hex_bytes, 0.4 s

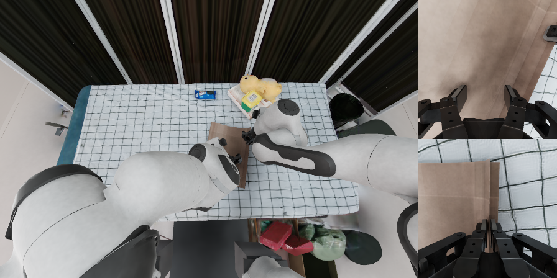R 194 794 309, -16 99 3, 97 16 -18, 4. L 108 809 205, 45 89 13, 85 -46 25, 50. Camera 842, 0 93 38, 100 0 0

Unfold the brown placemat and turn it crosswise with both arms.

7FD7FE7FC800800800FFF7F78047FB8007FE7FF696
